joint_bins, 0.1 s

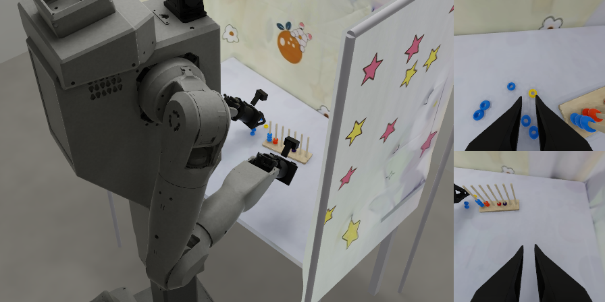R joints 20 -6 23 109 0 -41 -4, 437 -15 148, 69 26 -67, 35 -94 -1, 19. L joints -5 24 -12 -81 32 24 -13, 569 339 43, 74 7 -67, 9 -100 -1, 23. Torso joints -135. Base. Camera -471 -1095 1563, 38 62 -69, 85 -53 0

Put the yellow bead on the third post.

128 128 128 128 128 128 128 58 130 128 128 130 128 127 128 66 128 128 128 128
